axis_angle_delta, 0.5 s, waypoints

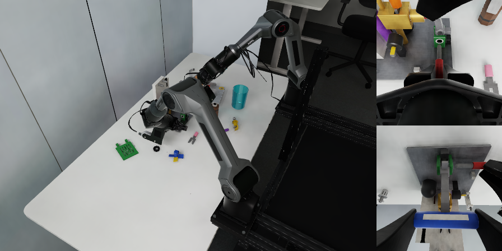R 394 -42 124, 60 3 -80, -5 100 0, 80. L 385 41 41, 4 -71 -71, -100 -5 0, 12. Camera -106 758 851, 37 -63 -69, -86 -51 0

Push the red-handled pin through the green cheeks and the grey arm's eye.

right position: 0.1 0.0 -0.9; rotation: -0.51 0.61 -0.61 0.2; gripper: 3.8
left position: 0.0 0.0 0.0; gripper: 0.0
